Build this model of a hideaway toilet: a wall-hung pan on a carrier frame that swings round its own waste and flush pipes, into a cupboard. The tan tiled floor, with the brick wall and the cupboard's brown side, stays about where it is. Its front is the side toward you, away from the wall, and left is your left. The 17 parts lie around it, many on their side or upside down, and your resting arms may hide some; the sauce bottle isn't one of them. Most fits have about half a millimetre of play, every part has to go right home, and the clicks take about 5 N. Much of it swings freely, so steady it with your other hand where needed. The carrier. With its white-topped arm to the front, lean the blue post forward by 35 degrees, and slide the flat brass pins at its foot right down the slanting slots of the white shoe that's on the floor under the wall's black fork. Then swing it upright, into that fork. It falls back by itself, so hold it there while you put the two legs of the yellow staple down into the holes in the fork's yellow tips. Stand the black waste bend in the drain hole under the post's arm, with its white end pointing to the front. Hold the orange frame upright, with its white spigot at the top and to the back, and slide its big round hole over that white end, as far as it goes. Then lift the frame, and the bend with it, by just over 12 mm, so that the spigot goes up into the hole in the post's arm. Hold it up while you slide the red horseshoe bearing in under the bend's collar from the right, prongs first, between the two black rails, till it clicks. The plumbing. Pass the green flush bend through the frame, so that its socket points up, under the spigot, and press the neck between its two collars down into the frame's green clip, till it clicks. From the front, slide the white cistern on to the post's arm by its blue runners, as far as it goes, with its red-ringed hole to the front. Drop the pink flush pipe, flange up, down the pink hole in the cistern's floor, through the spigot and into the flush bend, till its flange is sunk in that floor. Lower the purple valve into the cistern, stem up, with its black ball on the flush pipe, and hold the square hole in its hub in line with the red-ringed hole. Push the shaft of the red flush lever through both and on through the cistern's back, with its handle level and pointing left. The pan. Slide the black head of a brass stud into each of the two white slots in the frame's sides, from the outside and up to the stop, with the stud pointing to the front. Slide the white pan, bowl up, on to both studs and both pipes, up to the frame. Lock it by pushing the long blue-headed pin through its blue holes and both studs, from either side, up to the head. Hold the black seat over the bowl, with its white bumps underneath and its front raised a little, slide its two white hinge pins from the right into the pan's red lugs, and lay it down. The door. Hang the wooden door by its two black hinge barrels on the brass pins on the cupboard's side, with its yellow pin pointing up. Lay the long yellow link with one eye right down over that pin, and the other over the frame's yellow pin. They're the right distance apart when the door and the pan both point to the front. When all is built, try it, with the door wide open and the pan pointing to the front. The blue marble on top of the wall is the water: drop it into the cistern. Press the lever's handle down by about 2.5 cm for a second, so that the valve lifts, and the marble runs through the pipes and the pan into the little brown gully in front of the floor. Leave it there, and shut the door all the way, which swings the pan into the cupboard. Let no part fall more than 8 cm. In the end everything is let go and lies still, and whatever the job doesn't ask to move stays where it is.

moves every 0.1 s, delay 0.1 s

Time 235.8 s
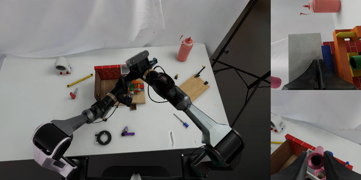C565 R494653356450548572582500557023 L494682354560517578490599486000

hold
hold
L499501501
L499500501
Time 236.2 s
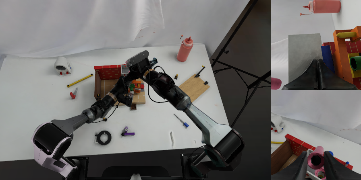C565 R494653356450548572582500557023 L494682354560517578490599486000

L499501501
L499501501
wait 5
R506501499494504504490 L499500494
R511501498489507507490 L499500486
R514500496486510510490 L497499478499500499534
R513495494485510512490 L496495472499501497534
R511490492486510513490 L500488470497502491523
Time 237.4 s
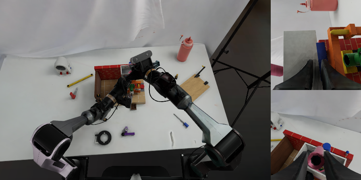C565 R497657355453555569586511549023 L492684352558519579491598483020

R511487491486510513490 L502484472494501485500
R510487489486509513490 L504482475492501481500
R509488488486509513490 L504482477491501480500
R508488486486509513490 L504483477490501480500
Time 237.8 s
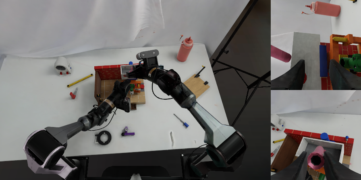C565 R501656352454562563589531533023 L491680345559517579508596474033

R507488485485509513490 L503483477490502480500
R507489484485509513490 L503484477490502480500
R506489483485508513490 L503484477490502480500
R505492481485507512490 L503484477490502480500
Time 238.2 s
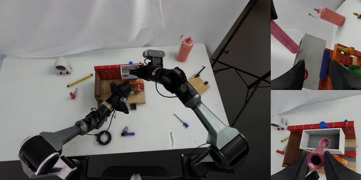C565 R503656347453567557587545518023 L491677341561514578526589464033

R504494479484507512490 L502485477490502480500
R502498477483507511490 L502485478489502480500
R501501476483506510490 L502486477489503480500
R500503476484505509490 L501486478490503481500
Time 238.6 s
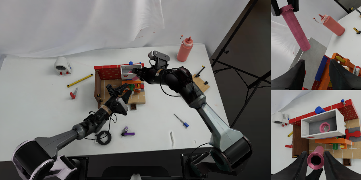C565 R504656341450572547582557500023 L490674337562511577545576453033

R500505478486504507490 L501488480491503483500
R500506481488503506490 L502489482494503486500
R501503487493502504490 L502489482494503486500
R501499493497501502490 L501489481494503487500
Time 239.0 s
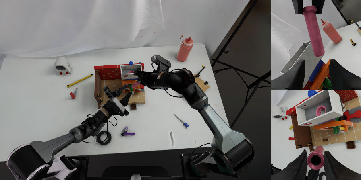C565 R504658335447576538578561487023 L490672333564508577557562446033

R501497496 L501489482494503487500
R501496497 L504490487495503489500
R501496497 L507492491496503491500
R501496497 L509492494497503492500
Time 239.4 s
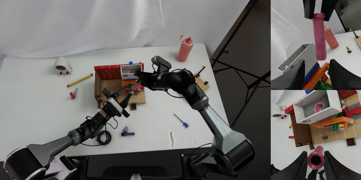C565 R504659334447576537578561486023 L490671331565507576564550441033

R500497498 L509492495499503493500
L509492495500503495500
L507493493501503497500
L507494493502503499500
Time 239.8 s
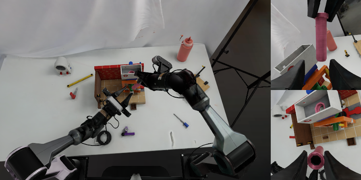C565 R504658334446576538577562486023 L490670332565505576567544440033

L506495493502503499500
L506494493502503499500
L505495494
L503496495
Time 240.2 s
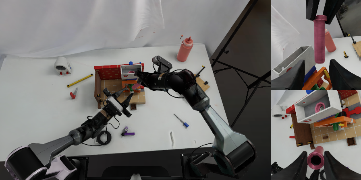C565 R504658334446576538577562486023 L491670331566505575566543439033

L502497497
L500497498
L500498499
hold
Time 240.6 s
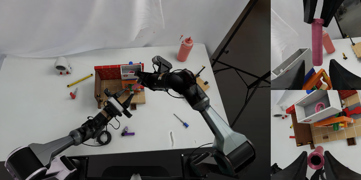C565 R504658334446576538577562486023 L492669330567504574566544439033

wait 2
L504501506
L507502510499500499500
L508503512
L507505513
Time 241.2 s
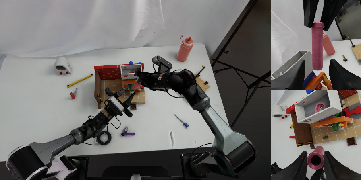C565 R504658334446576538577562486023 L494668331567503574566543438033

L507505512
L506504511
L505504511
L504505511
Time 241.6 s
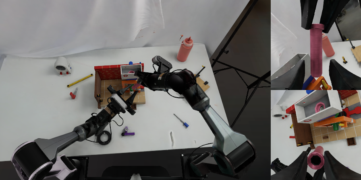C565 R504658334446576538577562486023 L497668334568502573566543438033

L504505511
L503505509
L501505507
L500506506
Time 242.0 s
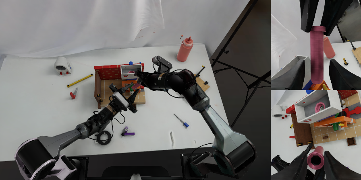C565 R504658334446576538577562486023 L498668335568502573566543438033

L499507505498499501466
L499507505498499501466
L499507505498499502481
L499506504498499502483
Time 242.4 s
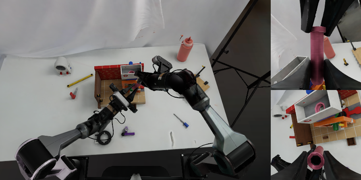C565 R504658334447576538577562486023 L498668336568502573566543438017

L499506503499499502483
L498506503499499502483
L498506502
L498505502
L498505502
L498505502
L498505502
L498505501
L498504501
L498504501
L499504501
L499504501
L499503501
L499502501
L499502501
L499502501
L499502501
hold
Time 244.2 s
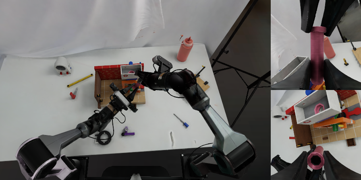C565 R505658334447576538577562485023 L499668336568502573566543438017

hold
R500499499500500500519
R500499499500500500519
R500499499500500500515
R502499504 L505486493502502495490
R503500505 L508478492504503493490
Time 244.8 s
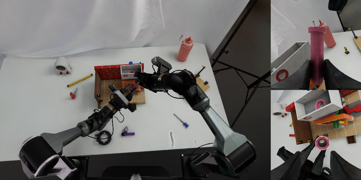C565 R504658332446576537577562486041 L496675339565511575565544438017

R503500505 L507479493504503494490
R502500504 L505483494504502495490
R502500504 L504488496503501497490
R502500504 L503493498
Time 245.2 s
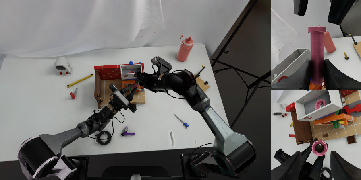C565 R504658332446576537577562486041 L497671337566506575566543438017

R501499502506504498500 L501497500
R500499499510508495500 L500498501
R501499497514510494500
R501499496515511493500
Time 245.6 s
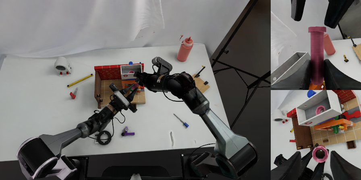C565 R504657333450574545578561486041 L498670337567504574566543438017

R502500498516512493500
R502500498516512493500
R502501499516512493500
R501501500516512492500
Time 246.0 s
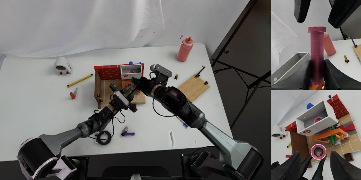C565 R504657332463568564581557486041 L498670337567504574566543438017

R501502501516512492500
R502502501516512492500
R503505501510509493500
R503507501505505495500
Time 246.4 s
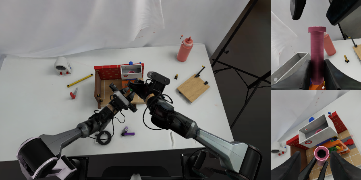C565 R504655332475555579582556487041 L498670337567504574566543439017

R502508501501503496500
R502509500500502496500
R502509500499501496500
R502509500499501496500
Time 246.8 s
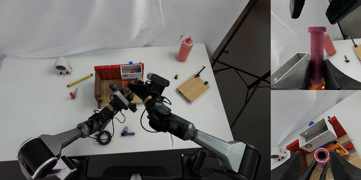C565 R504655332478553582582556486041 L498670337567504574566543439017

R502508500499500496500
R501505500
R501502500
hold
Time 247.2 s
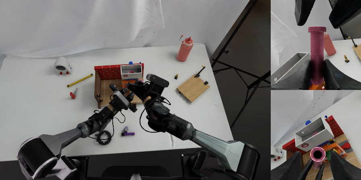C565 R505657332480554582583553485041 L498670337567504574566543439017

hold
hold
R500503502
R500506504
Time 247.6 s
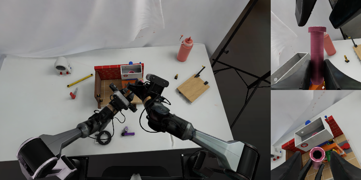C565 R505657332480554581584553485041 L498670337567504574566543439017

R499507505500500501500
R498505507
R498504509501501503500
R498503510
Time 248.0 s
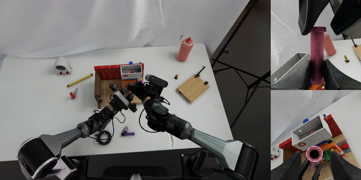C565 R505660333481555581585551486041 L498670337567504574566543439017

R498502508
R498501506
R499499504
R499499503500500502460
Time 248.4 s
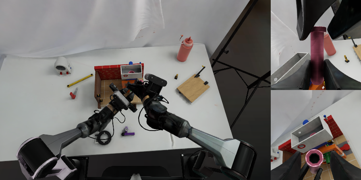C565 R504661335481554582584552485041 L498670337567504574566543439017

R499498502500500502460
R499498502500500502474
R500499502500500502478
R500499502500500502478
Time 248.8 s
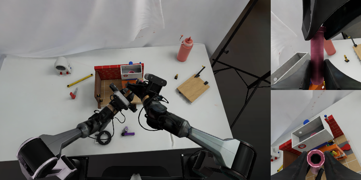C565 R504661335480554582584552486023 L498670337567504574566544439017

R500499502500501502478
hold
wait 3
L500500500499501499517
L500500500499500499517
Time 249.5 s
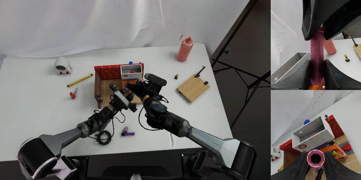C565 R504661336480554582584553486023 L498670337566505575566544439018

L500500500500500499513
R498498498
R498499498
R498499498 L499502500
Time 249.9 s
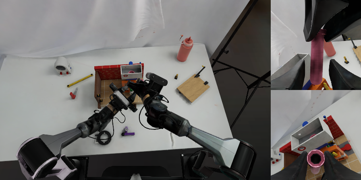C565 R504661336481554582582554483023 L498669337567503574566542438033

R498498498 L499502500
R499499498 L499502500
R499499499 L499502500
L494501494
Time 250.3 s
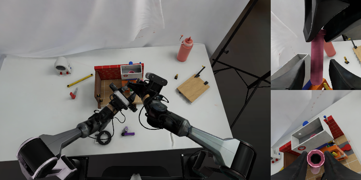C565 R504661336480554582583554484023 L498669337567503574566543438033

L490501488
L489501485
L492500489
L493500491
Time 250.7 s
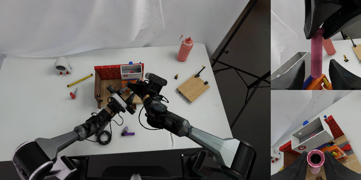C565 R504661336480554582583553485023 L495669334567504574566543439033

L493500492
L493501491
L494501492
L494501492
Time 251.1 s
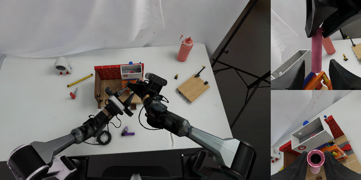C565 R504661336480554582583553485023 L493669331567504574566543439033

L494501492
L495501493
L497501495
L498501497
